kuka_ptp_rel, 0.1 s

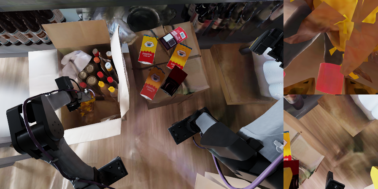R joints -71 70 90 -83 -3 -6, 89 -460 640, 20 -41 -89, -90 -43 -1, 93. L joints -4 137 70 -11 -21 90, 418 256 222, 23 34 -91, -97 7 -21, 31. Camera 97 -30 1026, 20 -10 -97, -49 -87 -1

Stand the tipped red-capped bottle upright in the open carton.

L: PTP_REL {A1 -0.28, A2 -0.12, A3 -0.09, A4 -0.13, A5 -0.08, A6 -0.28}
L: GRIP(28.4)
